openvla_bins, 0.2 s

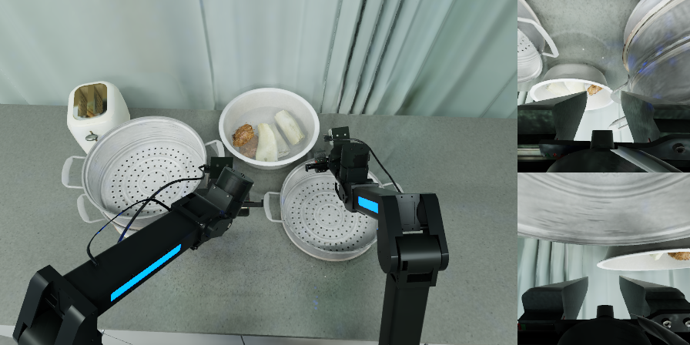R 197 -61 989, -15 -47 87, -99 14 -9, 41. L -78 59 819, -1 -12 99, -100 -2 -1, 40. Camera 949, -1 -54 -84

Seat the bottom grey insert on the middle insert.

148 136 121 128 130 130 122 138 130 140 128 127 127 122
